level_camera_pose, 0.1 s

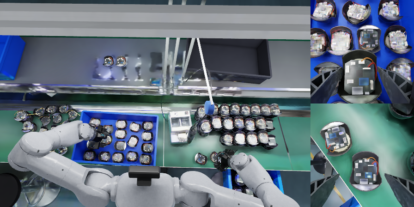R 380 1188 70, -22 96 17, 63 0 78, 79. L -326 1174 188, 36 93 -2, -7 0 -100, 64. Camera 1254, -1 94 35, 100 1 0
R595797267478596517563500578079 L419793297536593498493500400064

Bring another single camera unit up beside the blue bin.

R595797267478596518563500578080 L416794297536593497493500400050
